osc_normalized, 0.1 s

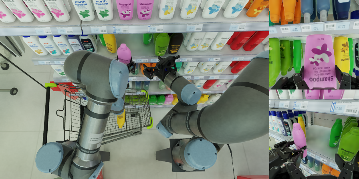R 454 -131 182, 78 45 -43, 50 -87 0, 88. L 534 11 98, 98 -13 -15, 13 99 1, 76. Camera -4 -48 948, 37 1 -93, -2 -100 -1

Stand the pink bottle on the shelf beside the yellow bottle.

[0.000, 0.000, 0.000, 0.000, 0.000, 0.000, -1.00, 0.037, 0.000, 0.001, -0.001, 0.006, 0.035, 0.17]
